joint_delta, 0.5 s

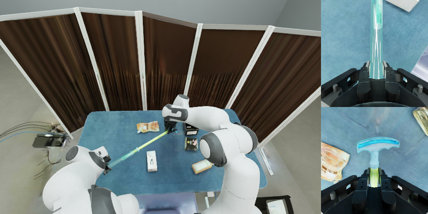R joints 9 27 10 -108 16 128 15, 561 -8 112, -18 25 -95, -80 -60 -1, 16. L joints 22 -26 9 -175 -27 149 61, 276 367 117, 18 -23 -96, -79 -61 0, 26. Camera -74 60 1081, 67 -1 -74, 3 -100 3

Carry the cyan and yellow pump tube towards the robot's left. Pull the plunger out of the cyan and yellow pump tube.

R494555487544485502484484 L449597520510388576595474
